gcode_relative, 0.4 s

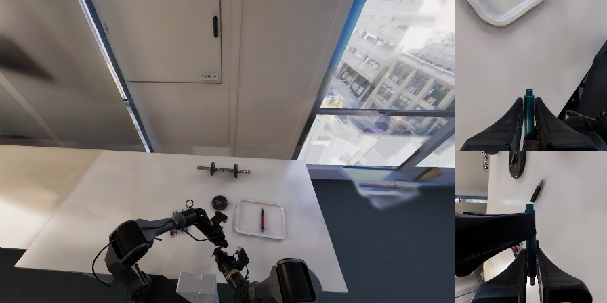R 136 7 80, 71 51 -48, -33 -37 -87, 9. L 171 -12 86, -15 -49 -86, -61 -64 47, 13. Camera -100 -42 952, 71 4 -71, 6 -100 1

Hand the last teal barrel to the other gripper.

T1 G91 G1 X0.0 Y0.0 Z0.0 A0.0 B0.0 C0.0 S0.0
T2 G91 G1 X0.2 Y0.2 Z0.5 A0.0 B0.0 C0.2 S0.0
